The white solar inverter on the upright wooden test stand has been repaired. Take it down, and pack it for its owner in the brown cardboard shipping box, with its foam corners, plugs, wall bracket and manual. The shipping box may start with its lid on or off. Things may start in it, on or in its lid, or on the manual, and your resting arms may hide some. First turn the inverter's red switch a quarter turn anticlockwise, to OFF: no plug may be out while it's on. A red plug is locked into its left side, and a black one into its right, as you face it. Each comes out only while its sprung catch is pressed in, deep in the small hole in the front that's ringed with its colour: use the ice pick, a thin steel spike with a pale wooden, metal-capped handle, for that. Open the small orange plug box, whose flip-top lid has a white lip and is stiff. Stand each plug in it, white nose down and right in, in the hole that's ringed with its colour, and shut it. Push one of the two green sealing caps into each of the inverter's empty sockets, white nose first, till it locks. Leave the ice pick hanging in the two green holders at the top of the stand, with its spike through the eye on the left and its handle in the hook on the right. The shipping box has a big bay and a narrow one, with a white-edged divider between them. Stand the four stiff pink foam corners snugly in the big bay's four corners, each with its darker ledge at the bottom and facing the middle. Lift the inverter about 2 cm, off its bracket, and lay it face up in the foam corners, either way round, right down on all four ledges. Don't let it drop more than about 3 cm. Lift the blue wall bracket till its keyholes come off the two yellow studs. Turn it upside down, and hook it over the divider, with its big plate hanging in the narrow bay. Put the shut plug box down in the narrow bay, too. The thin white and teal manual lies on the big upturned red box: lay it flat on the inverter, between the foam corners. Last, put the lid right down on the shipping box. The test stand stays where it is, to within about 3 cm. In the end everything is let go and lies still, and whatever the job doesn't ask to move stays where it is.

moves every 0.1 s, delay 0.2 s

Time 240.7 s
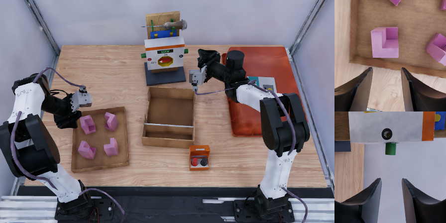C559 R531694427426519565496403525031 L416717366546587517530503405042

L505499497
L503498499
L501498500
hold
hold
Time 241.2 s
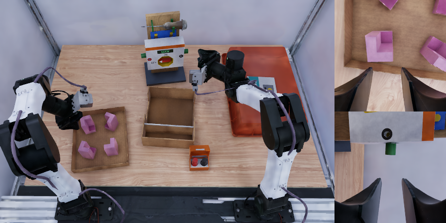C559 R531694427426519565496403525031 L418717365548586514529499404042

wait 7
L504504501
L509509501
L509510501
L508511503
L504508506503499501500
L505511505
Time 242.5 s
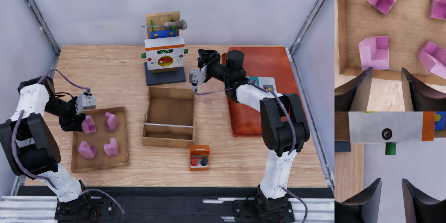C559 R531694427426519565496403525031 L420719364549586513527499404042

L505513505
L506515504
L507518503
L508520502
L507520502
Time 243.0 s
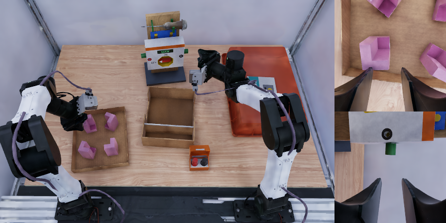C559 R531694427426519565496403525031 L421720365548586516528502404042

L506520500497499499500
L505519500496499499500
L505519499496500499500
L505519499496500499500
L505519499496500499500
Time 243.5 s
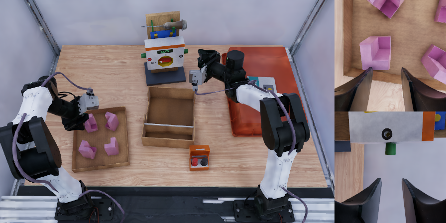C559 R531694427426519565496403525031 L422720366547586517529503404042

L505519499496500499500
L505519499496500499500
L505519499496500499500
L505519499496500499500
L505519499496500499500
L505519499496500499500
L505519499496500499500
L505519499496500499500
L496504497496500499500
L487490495496499500500
L486481498497500500500
L485472501
L491481502
L497495499
L501508497497500500500
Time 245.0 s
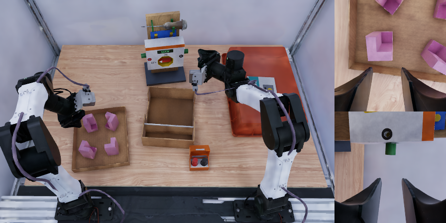C559 R531694427426519565496403525031 L419713367547586517528504404042

L502511499
L502513499
L503514501
L502513503
L500511503
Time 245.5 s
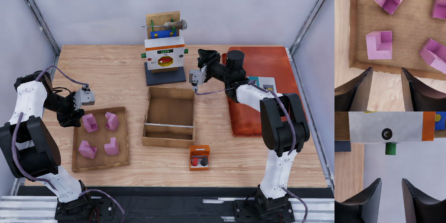C559 R531694427426519565496403525031 L420714366548586515527502404042

L498509503
L498508502
L498507502
L498507501
L498506501
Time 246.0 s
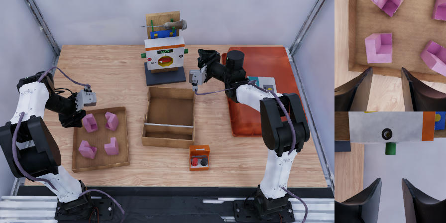C559 R531694427426519565496403525031 L421715366548586516527503404042

L499505501
L499502501
hold
hold
hold
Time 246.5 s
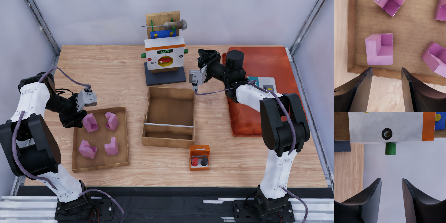C559 R531694427426519565496403525031 L421717367548586516528502404042

hold
L503506500
L506511500
L507514501
L505510502
L504509504501499499500
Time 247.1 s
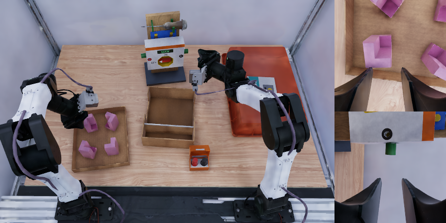C559 R531694427426519565496403525031 L422719366548587514528500404042

L506511502
L507514502
L508516502
L510519502
L510520502
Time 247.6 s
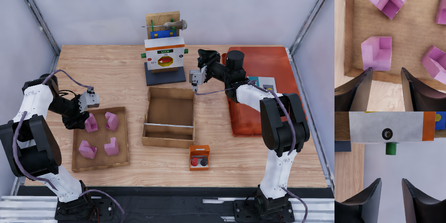C559 R531694426426519565496403525031 L422720367547587517530502405042

L509520501
L508520500497501498500
L507520499497501498500
L507519499497502498500
L507520498497502498500
